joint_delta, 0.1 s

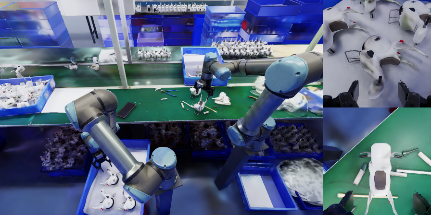R joints 92 -96 125 -120 -91 64, 392 -163 144, 1 0 -100, 88 47 0, 87. L joints 117 -31 103 -132 -87 11, 317 633 -252, -49 -16 -86, -28 96 -3, 62. Camera -342 450 927, 66 -26 -71, -37 -93 0

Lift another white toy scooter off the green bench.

R500509506486500499501 L500500500500500500501
